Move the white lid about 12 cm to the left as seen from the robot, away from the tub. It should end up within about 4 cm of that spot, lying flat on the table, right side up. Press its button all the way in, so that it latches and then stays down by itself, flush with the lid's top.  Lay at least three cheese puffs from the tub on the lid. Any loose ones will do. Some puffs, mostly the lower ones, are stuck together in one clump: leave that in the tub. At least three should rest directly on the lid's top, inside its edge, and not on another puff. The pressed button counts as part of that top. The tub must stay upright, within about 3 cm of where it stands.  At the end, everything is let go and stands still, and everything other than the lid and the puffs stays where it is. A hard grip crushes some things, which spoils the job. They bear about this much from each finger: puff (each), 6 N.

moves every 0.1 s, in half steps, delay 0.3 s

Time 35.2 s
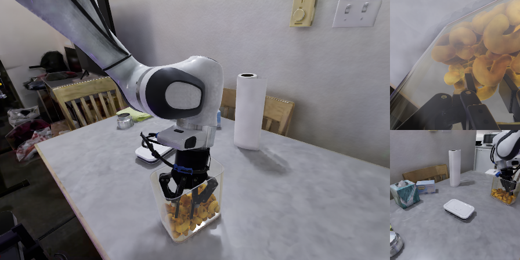C529 R488600328482593468597522509031e420461306

R497462508
R495472505
R494480503
R492486501
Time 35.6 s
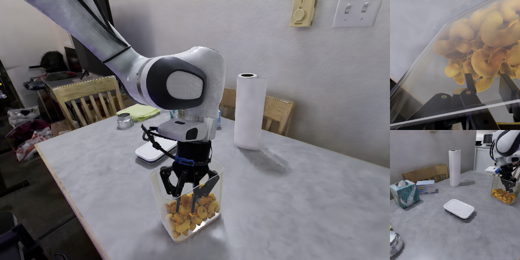C529 R489596329482593468597522508031e419460305

R492486501
R492486501
R492486501
R492490499
R492494497
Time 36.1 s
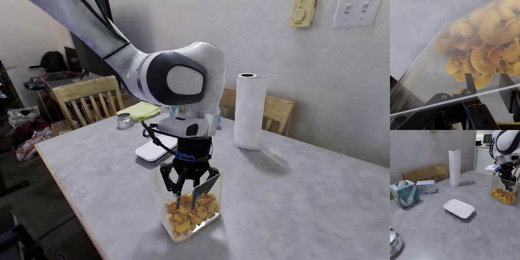C529 R490594329482593468597522508031e418459305

R493498495
R495502495
R498502498
hold
